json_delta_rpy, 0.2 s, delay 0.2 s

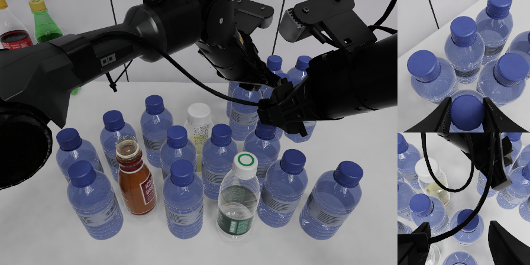R 318 -126 215, 58 35 -73, 52 -86 0, 53. L 481 -110 148, 49 -44 -75, -68 -73 -1, 29. Camera 34 -16 440, 72 0 -70, 1 -100 1

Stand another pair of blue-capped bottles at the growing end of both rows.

{"right": {"position": {"x": -0.2, "y": 0.1, "z": 0.1}}, "left": {"position": {"x": -2.7, "y": 1.5, "z": 14.4}, "rotation": {"roll": -0.5, "pitch": -0.6, "yaw": -0.1}, "grip": 0.53}}
